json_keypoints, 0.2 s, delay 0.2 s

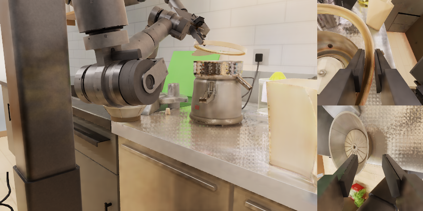R 317 -77 118, 25 55 -79, -1 -82 -57, 29. L 511 -183 301, -19 -75 -63, -98 9 19, 10. Camera -246 -807 260, 65 74 -19, 75 -66 0
{"right": {"points": [286.9, -143.2, 213.7, 317.4, -56.9, 132.3, 317.0, -97.1, 104.3]}, "left": {"points": [533.4, -92.4, 376.7, 495.7, -181.2, 303.8, 525.4, -183.9, 298.1]}}

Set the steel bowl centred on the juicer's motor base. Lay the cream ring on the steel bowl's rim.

{"right": {"points": [289.7, -140.2, 206.1, 320.2, -54.0, 124.5, 319.5, -95.1, 96.1]}, "left": {"points": [536.3, -92.0, 370.6, 504.7, -181.5, 296.5, 524.3, -183.0, 292.6]}}
